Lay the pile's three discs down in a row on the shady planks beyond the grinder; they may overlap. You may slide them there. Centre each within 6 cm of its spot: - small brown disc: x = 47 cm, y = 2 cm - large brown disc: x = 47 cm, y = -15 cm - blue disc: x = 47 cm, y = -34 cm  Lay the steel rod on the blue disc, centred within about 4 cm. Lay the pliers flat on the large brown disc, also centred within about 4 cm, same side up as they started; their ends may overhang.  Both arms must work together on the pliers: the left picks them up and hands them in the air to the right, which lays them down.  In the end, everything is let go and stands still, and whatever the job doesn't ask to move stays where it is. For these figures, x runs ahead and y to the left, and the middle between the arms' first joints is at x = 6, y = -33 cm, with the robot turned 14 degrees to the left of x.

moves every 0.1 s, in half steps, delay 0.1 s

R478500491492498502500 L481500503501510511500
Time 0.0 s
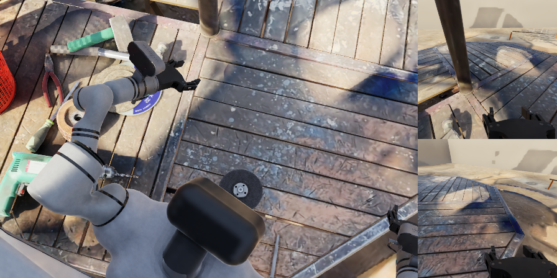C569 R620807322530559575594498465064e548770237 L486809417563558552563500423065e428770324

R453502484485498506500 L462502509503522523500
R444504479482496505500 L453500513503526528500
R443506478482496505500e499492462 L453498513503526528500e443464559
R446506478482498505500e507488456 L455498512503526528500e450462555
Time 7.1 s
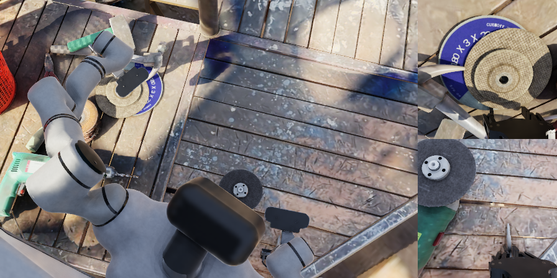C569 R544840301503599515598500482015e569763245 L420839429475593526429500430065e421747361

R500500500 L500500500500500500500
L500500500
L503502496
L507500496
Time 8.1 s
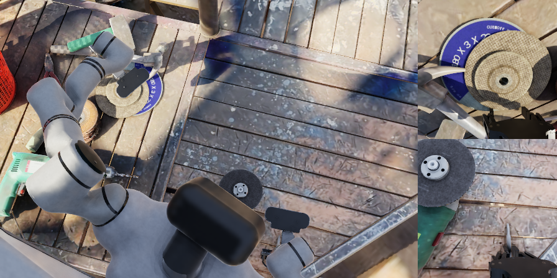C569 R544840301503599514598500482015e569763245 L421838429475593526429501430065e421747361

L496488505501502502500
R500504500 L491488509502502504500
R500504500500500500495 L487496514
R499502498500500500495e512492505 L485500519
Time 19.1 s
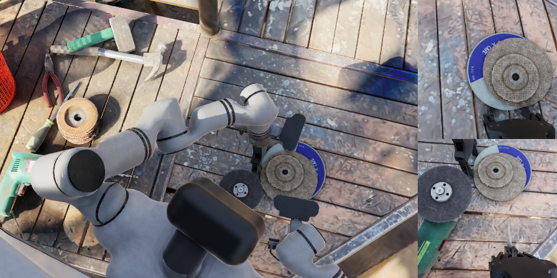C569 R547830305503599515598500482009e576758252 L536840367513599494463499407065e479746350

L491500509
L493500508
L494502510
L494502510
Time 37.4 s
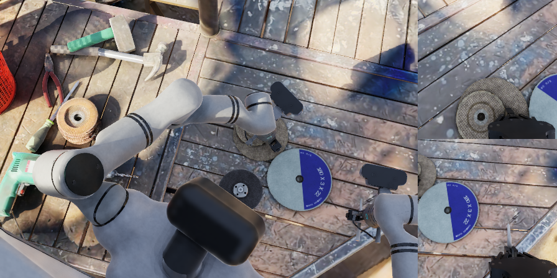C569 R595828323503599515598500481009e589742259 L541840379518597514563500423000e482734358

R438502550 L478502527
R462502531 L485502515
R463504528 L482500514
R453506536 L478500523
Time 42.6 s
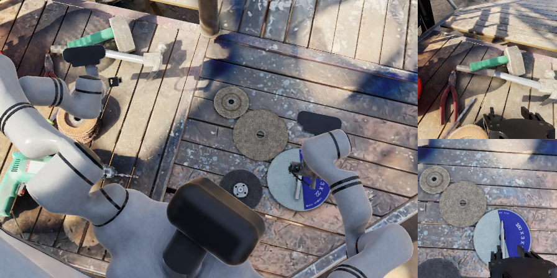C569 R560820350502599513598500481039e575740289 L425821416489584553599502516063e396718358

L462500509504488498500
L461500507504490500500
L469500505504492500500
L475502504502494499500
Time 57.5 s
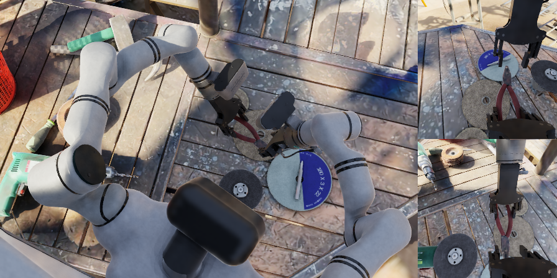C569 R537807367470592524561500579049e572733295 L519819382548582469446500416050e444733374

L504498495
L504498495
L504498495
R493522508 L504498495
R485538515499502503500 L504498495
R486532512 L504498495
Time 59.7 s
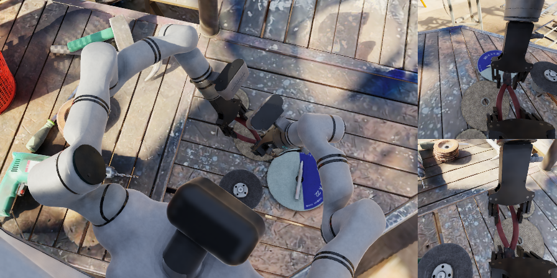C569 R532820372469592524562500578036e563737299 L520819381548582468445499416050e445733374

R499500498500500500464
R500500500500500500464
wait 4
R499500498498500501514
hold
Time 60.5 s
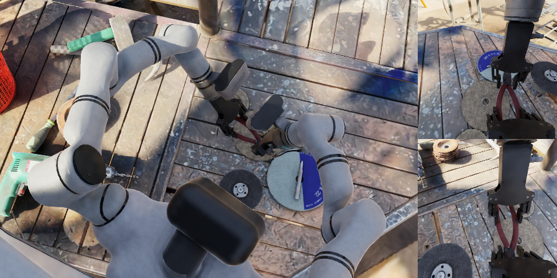C569 R532820372469592524562500578036e563737299 L520819381548582468446499416050e445733374

hold
R500500500500500500490 L495500496
R501500502502500499488 L495500496
R500500500502500499492
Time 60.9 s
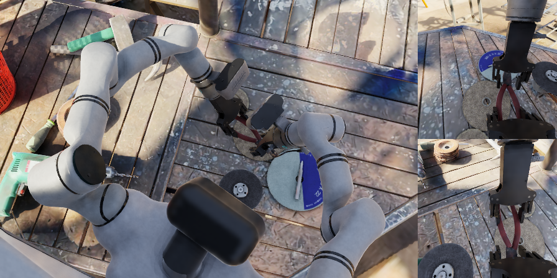C569 R532820371469592524562501578042e563737299 L520819382548582468446499416050e445733374

hold
hold
hold
hold
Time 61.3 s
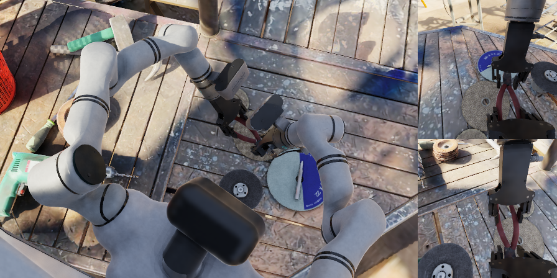C569 R532820371470592524562500578038e563737299 L520819381548582468446499416050e445733374

R504500495
R508500494
R512500492
R514502488
R511504490
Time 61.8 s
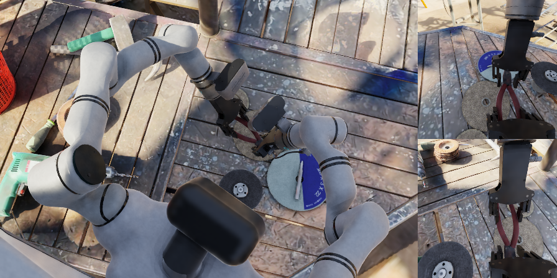C569 R533820371469592525562500578037e565737298 L520819381548582468446500416050e445733374

R508504494
R505504497
R505504497
R504502498
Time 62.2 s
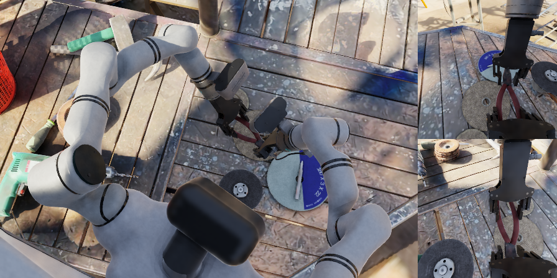C569 R534820370469592525562500578037e566738297 L520819382548582468446500416050e445733374

R502502499500500500462
R502502499500500500462
R502500499500500500468
R502500499499500498468
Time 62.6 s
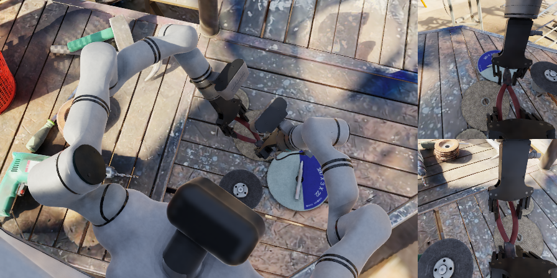C569 R534820370469592525562500578032e566738297 L520819381548582468446499416050e445733374

R502500499497500499468
hold
hold
hold
hold
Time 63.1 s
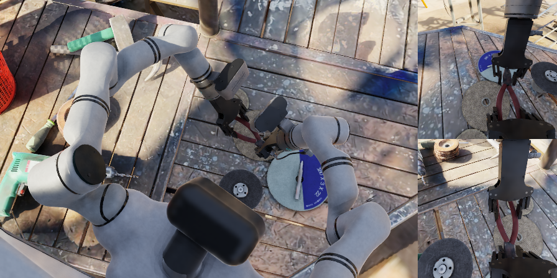C569 R534820370469592524562500578032e565737298 L520819381548582468446499416050e445733374

hold
hold
L500502500500500500515
L500500500500500500515
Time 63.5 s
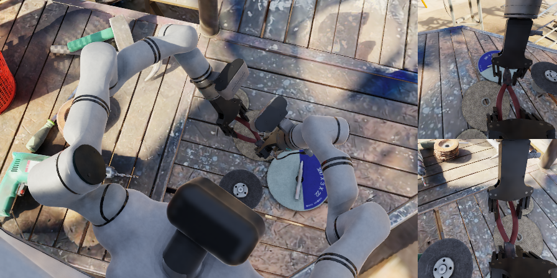C569 R534820370469592524562501578032e565737298 L520819381548582468446499416050e445733374

L500500500500500500512
R501498506
R501498506 L499500494
R500498504 L499500494
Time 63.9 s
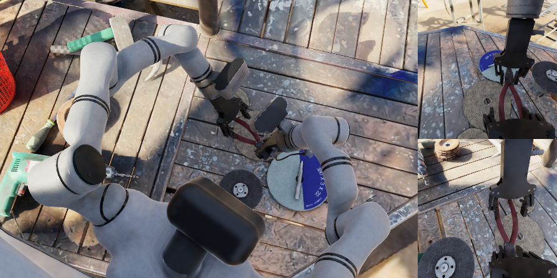C569 R534820369469592523562501578032e565737298 L520819382549582469446500416063e444733374

L499500494
L481474503
L464446514
L455434521
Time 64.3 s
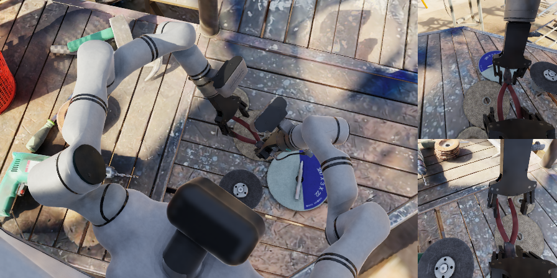C569 R534820369469592523562501578032e565737298 L518815383549582469446500416063e442731374

L453436518
L450438517
L449438515
L470464507
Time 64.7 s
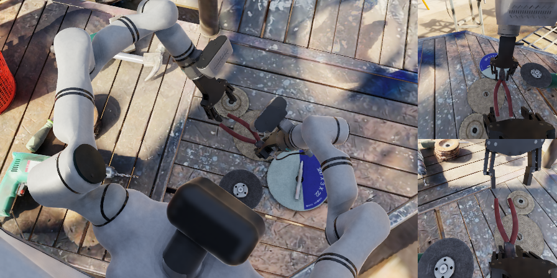C569 R534820370469592523562501578032e565737298 L509802388549582469446500416063e434723376

L490490498
L497500490
L498500492
L500500491
L500500491
L500500491
L500500491
L500500491
L498500492
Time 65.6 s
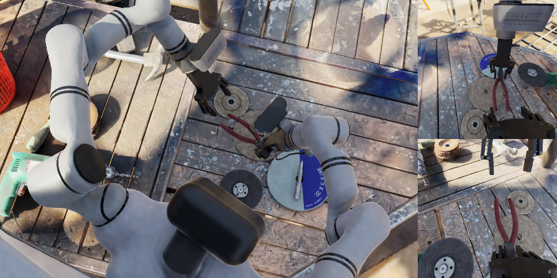C569 R534820370469592523562501578032e565737298 L506799389549582469446500416063e432721377

L499500494
hold
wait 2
R500508504502514499490
R502516508502530499490
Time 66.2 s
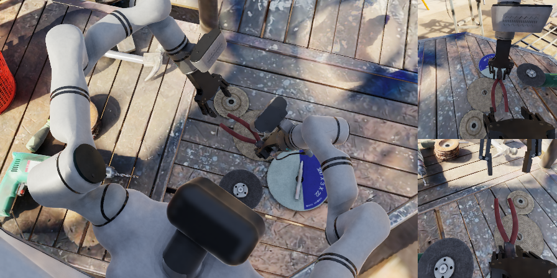C569 R534820370470592524564501577032e565738298 L506799388548582468446500416063e432721377

R501522506500532500490
R499522507501532502490
R497520506501532502490
R498522505500532500490
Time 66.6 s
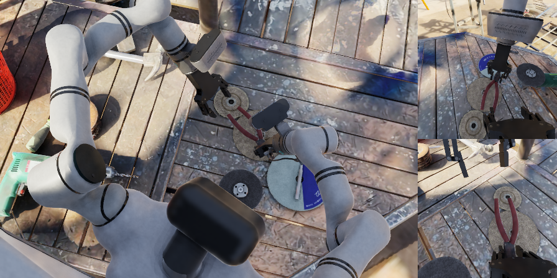C569 R535824372477592532582501557032e566742294 L506799388548582468446500416063e432721377

R497522506502532499490
R495520507502532499490
R496520505500532500490e488504504
R496520505500532500490e488502506
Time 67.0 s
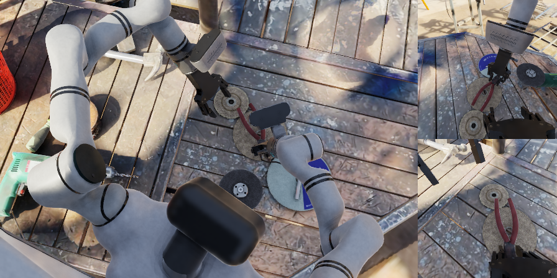C569 R536829373486592537594501533032e564745293 L506799388548582468446500416063e432721377

R497518508501530497490
R495518507501530497490
R494524505502526499490
R496530505502520499490
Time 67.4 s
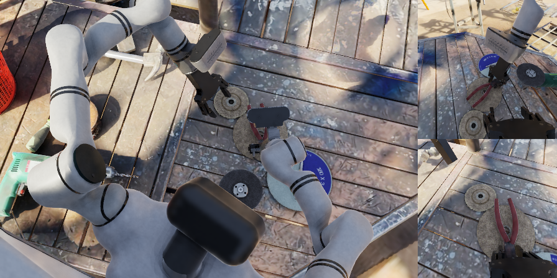C569 R536833374496592539600501509032e560746294 L506799388548582468446500416063e432721377

R496528502500510500490e483496511
R495522498e493490513
R498506505
R502500504
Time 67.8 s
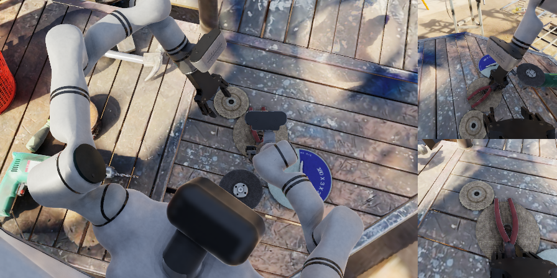C569 R535838374498592539600501502032e557747296 L506799388548582468446500416063e432721377

R501500502499498498518
R499500503499498498518
R498500501500500500515
hold
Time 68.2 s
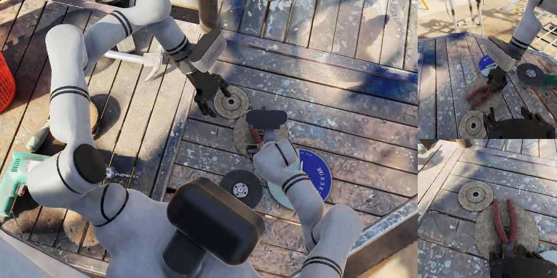C569 R536838375499592539600500502047e557746296 L506799388548582468446500416063e432721377

hold
hold
hold
R501464493
R501428488
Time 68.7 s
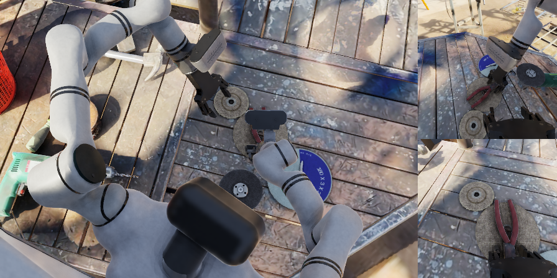C569 R535837374498592539600501502049e558746296 L506799388548582468446500416063e432721377

R510416484
R513418477
R509420470
R509422466
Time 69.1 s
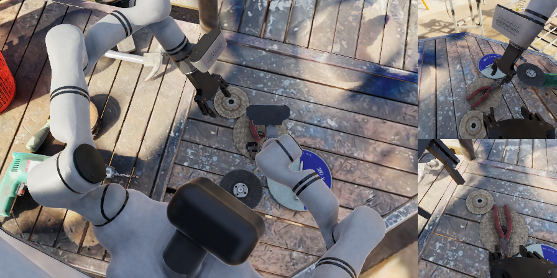C569 R535820370498592539600501502049e566741295 L506799388548582468446500416063e432721377

R508456480
R509488495
hold
hold
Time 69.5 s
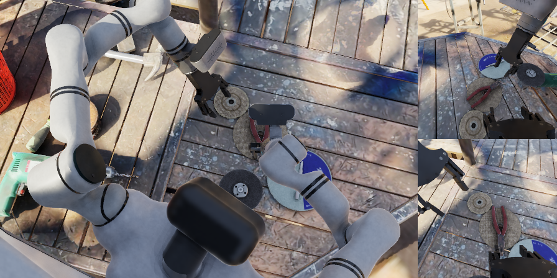C569 R536812366498592539600501502049e570738294 L506799388548582468446500416063e432721377

hold
hold
hold
hold
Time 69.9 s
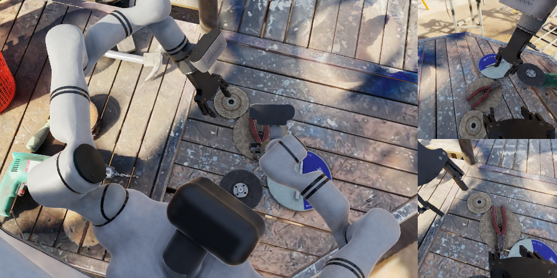C569 R536812366499592539600501502049e570738294 L506799388548582468446500416063e432721377

hold
hold
hold
hold
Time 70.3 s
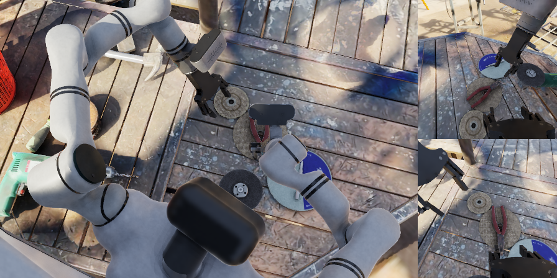C569 R536812366499592539600501502049e570738294 L506799388548582468446500416063e432721377

hold
hold
hold
hold
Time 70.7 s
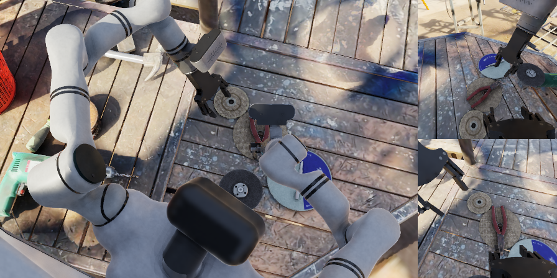C569 R536812366499592539600501502049e570738294 L506799388548582468446500416063e432721377

done
